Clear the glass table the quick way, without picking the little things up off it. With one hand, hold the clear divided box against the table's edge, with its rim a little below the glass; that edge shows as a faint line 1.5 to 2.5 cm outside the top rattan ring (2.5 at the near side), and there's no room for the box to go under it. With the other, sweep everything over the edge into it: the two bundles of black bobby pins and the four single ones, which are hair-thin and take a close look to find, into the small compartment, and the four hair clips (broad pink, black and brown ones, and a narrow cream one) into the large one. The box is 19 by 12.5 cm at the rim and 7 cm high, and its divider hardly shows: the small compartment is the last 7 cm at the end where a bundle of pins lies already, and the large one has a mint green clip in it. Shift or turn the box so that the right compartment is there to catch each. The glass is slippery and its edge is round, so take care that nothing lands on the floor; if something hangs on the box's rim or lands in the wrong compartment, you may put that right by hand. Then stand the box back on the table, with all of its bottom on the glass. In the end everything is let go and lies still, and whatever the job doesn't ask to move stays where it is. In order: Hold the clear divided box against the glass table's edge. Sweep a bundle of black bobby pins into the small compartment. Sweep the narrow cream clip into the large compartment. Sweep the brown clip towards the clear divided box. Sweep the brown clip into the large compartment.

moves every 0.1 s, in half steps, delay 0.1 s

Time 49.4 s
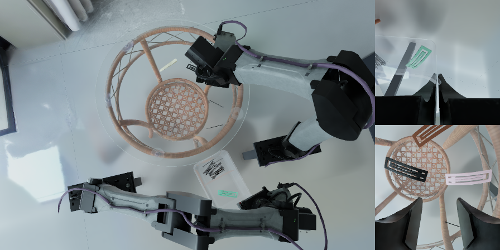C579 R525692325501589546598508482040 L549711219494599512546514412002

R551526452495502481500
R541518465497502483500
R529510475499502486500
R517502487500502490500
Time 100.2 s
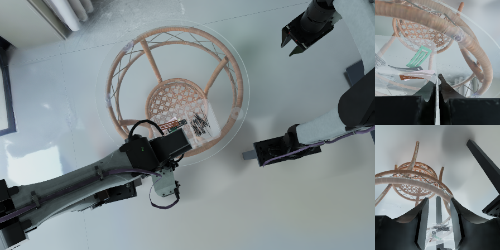C579 R580665337514599506557497418032 L483687267509599507407511466002

R499494506 L517514497495502493499
R499496504 L513512496495502495499
R497496504 L509506497
R497496504 L506502499
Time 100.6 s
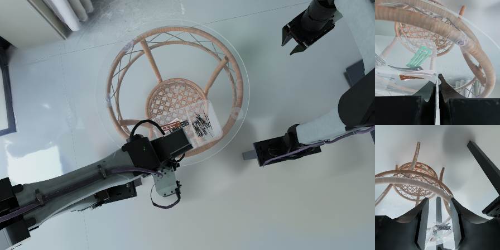C579 R581664338514599507558497418032 L484688267511599505407512466002

R497496504
R497496504
R497498504
R499498504
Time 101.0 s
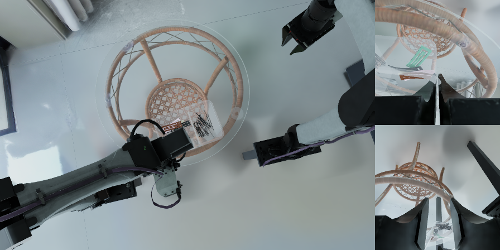C579 R581664338514599507558498418032 L485689267512599505407513466002

R497498504
R497500504
R497500504
hold
L498500502500500500535
